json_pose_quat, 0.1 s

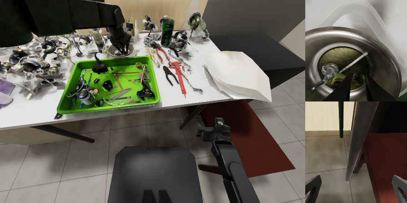R 385 -278 -161, 83 -11 -55, -3 -99 15, 99. L 729 184 31, 7 -4 -100, -47 -88 0, 21. Base. Camera 221 24 356, 51 0 -86, 1 -100 1
{"right": {"position": [0.385, -0.278, -0.161], "rotation": [0.075, 0.879, 0.020, 0.471], "gripper": 0.099}, "left": {"position": [0.729, 0.184, 0.031], "rotation": [0.012, 0.969, -0.243, 0.040], "gripper": 0.021}, "base": [0.000, 0.000, 0.000]}

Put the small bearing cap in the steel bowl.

{"right": {"rotation": [0.075, 0.879, 0.021, 0.471]}, "left": {"position": [0.729, 0.184, 0.030], "rotation": [0.011, 0.969, -0.243, 0.039], "gripper": 0.028}}
